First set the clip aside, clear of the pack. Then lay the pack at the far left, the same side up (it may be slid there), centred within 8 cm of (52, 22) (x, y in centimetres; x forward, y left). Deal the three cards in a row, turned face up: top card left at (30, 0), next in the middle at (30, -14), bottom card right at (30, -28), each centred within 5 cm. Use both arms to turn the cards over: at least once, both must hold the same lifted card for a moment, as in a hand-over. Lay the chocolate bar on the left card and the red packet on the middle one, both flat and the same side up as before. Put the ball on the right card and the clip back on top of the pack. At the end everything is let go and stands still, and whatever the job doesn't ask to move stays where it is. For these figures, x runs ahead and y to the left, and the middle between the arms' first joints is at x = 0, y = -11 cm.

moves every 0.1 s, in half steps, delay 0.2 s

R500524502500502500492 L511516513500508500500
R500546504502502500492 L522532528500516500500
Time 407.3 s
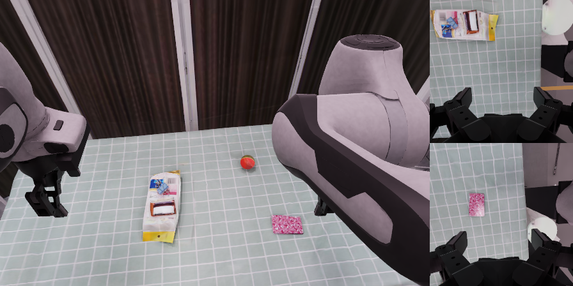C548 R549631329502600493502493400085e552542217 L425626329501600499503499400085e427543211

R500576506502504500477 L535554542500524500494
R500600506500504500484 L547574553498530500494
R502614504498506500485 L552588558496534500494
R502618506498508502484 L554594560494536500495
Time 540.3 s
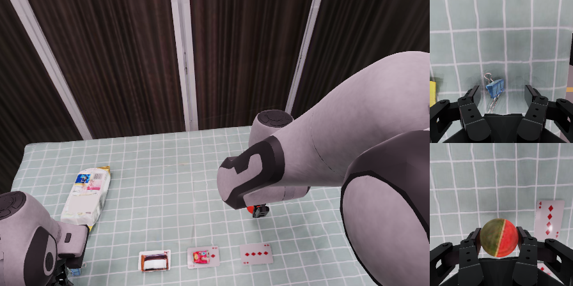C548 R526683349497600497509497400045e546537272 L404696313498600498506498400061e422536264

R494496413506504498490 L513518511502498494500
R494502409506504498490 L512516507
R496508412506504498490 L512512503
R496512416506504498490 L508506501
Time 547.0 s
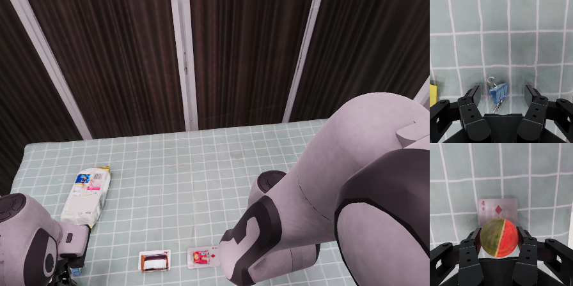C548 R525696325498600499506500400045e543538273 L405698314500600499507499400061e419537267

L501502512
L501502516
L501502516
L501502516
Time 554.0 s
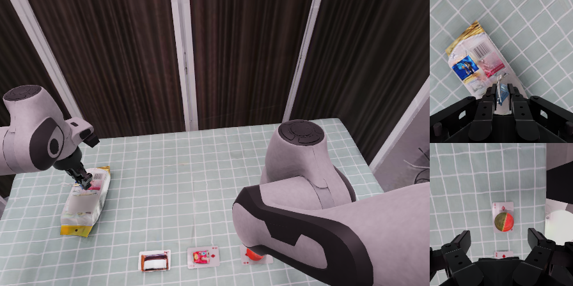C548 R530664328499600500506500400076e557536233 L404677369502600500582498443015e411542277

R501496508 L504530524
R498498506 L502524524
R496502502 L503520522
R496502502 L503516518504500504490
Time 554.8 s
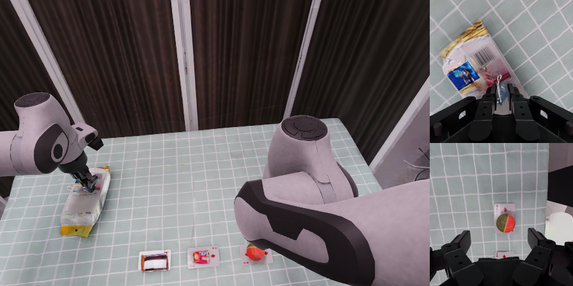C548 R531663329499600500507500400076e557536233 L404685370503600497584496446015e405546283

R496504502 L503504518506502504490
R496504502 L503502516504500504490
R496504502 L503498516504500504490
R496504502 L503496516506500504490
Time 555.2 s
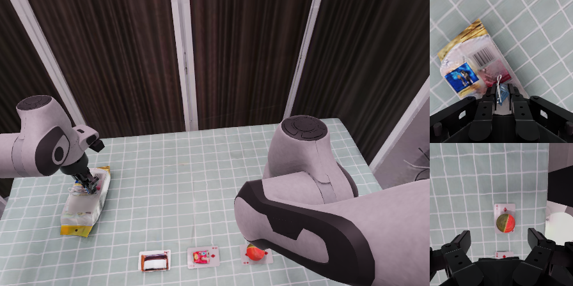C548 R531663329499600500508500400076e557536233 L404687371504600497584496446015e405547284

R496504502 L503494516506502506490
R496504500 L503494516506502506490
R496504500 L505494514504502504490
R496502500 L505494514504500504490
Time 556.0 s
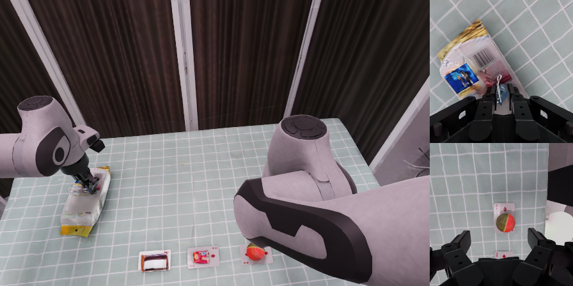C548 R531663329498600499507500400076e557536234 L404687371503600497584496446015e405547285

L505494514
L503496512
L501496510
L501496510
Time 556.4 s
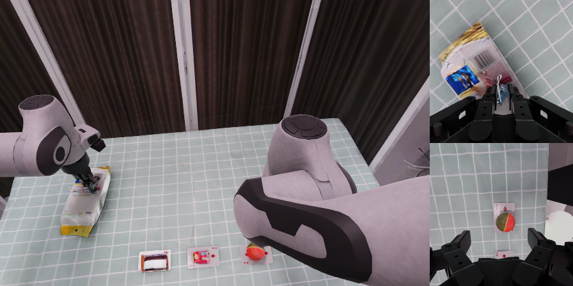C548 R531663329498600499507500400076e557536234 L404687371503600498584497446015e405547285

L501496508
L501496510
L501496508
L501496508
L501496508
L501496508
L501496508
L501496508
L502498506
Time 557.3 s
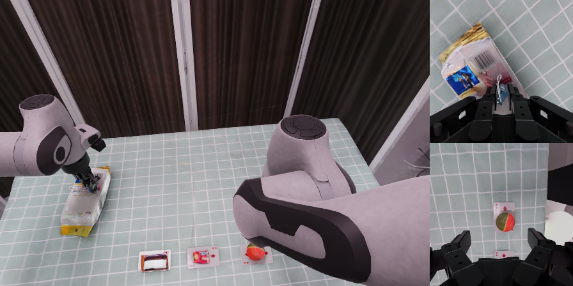C548 R531663329498600499507499400076e556536234 L404687372502600498584497445015e405547285

L500498504
hold
hold
hold
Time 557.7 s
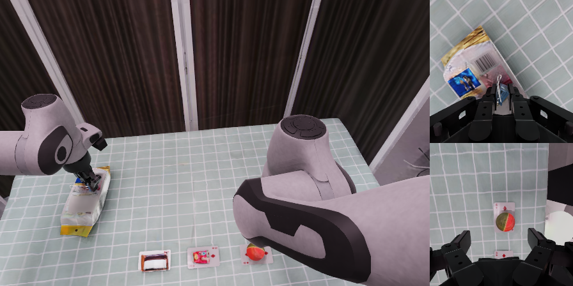C548 R531663329498600499507499400076e556536234 L404686373501600499584498445015e405547285

L498500500502500500540
L498500500502500500540
L500500498500500500540
L500500496500500500538
L500500496500500500526
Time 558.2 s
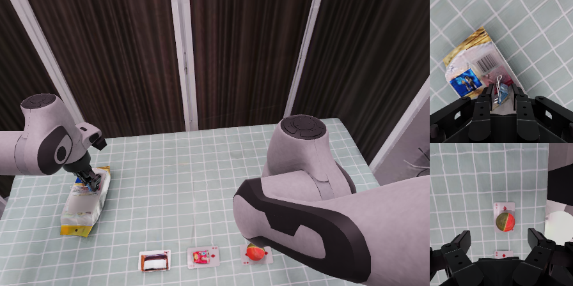C548 R531663329498600499507499400076e556536234 L404686373501600500584499445036e405547285

L500500496500500500515
hold
hold
L500500496
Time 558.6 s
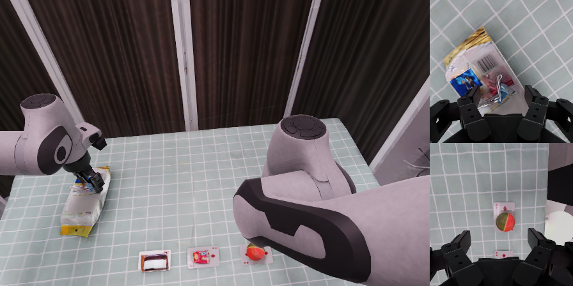C548 R531663329498600499507499400076e556536234 L404686373501600500584499445062e405547285

L500500496
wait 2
L500500496
L500500496
L500484496
L500468496
L500446496
L500424496
L501394486498500500511
L502374474496502500511
L500370468496502500520
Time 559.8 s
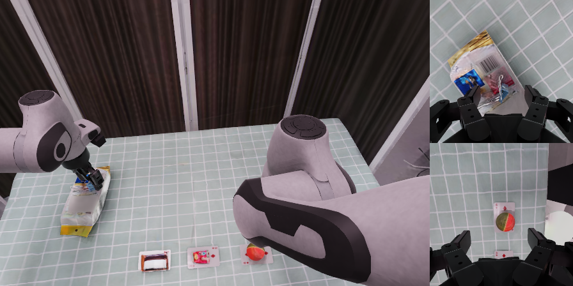C548 R531663329498600499507499400076e556536234 L404681374501600501584499446062e408545282

L500372464498502502510
L502400464498502502512
L504426464
L508460468
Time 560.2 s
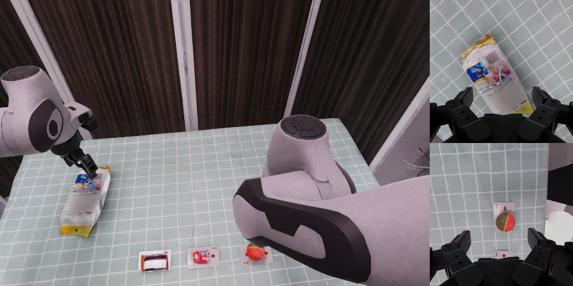C548 R531663329498600499507499400076e556536234 L403664373500600501584500446082e416540273

L508480472496502496500
L510492477496502494500
L509494479496504494500
L509494481496504496500
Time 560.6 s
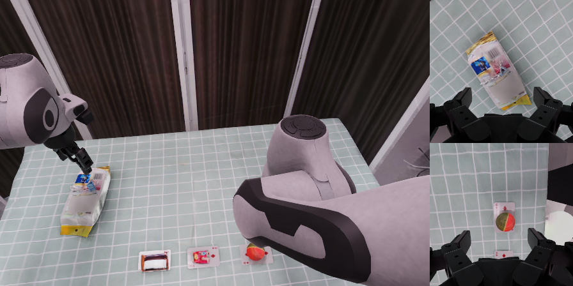C548 R531663329498600499507499400076e556536234 L403660371499600501585501447085e421538269

L509492483496504496500
L509492485
L509490485
L509490485
L509490485
L509490485
L509490485
L507490486
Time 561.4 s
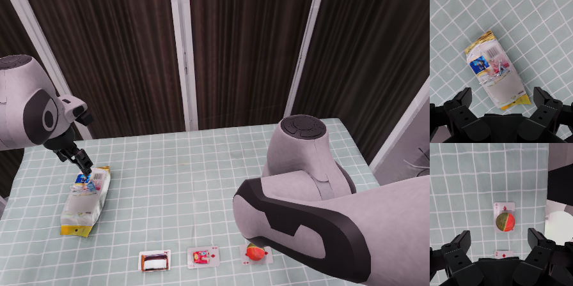C548 R531663329498600499507499400076e556536234 L403660371500600500584500446085e421538269

L505490490
L503492492
L500496494
hold
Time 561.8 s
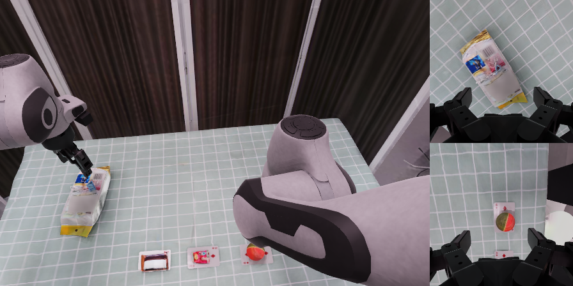C548 R531663329498600499507499400076e556536234 L404659369501600499584498445085e421537268

hold
hold
hold
hold
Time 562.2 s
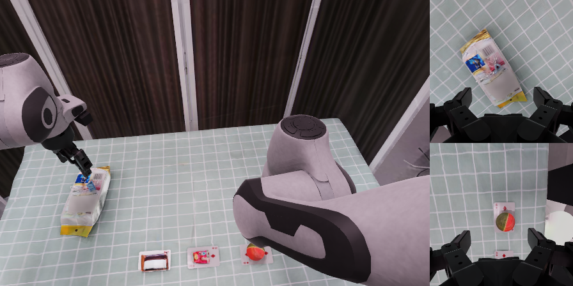C548 R531663329498600499507499400076e556536234 L404659369501600499584498445085e422537268

hold
hold
hold
hold
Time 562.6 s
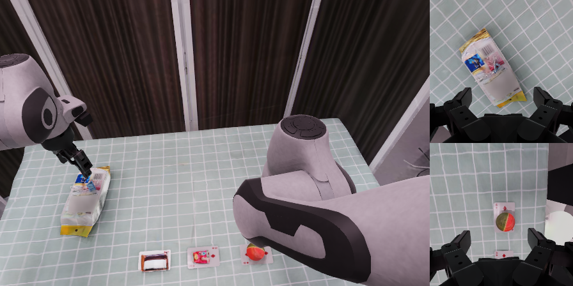C548 R531663329498600499507499400076e556536234 L404659369501600499584498445085e422537268

hold
hold
hold
hold
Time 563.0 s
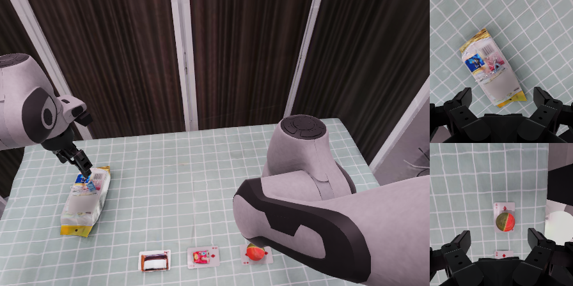C548 R531663329498600499507499400076e556536234 L404659369501600499584499445085e422537267

hold
hold
hold
hold
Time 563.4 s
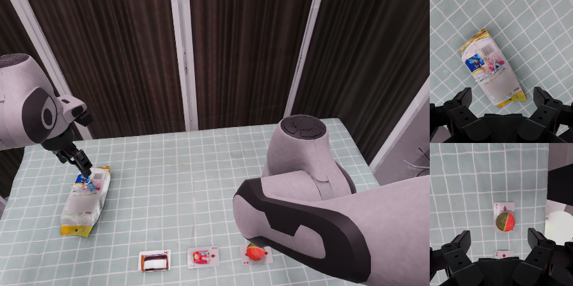C548 R531663329498600499507499400076e556536234 L404659369501600499584499445085e422537267

done
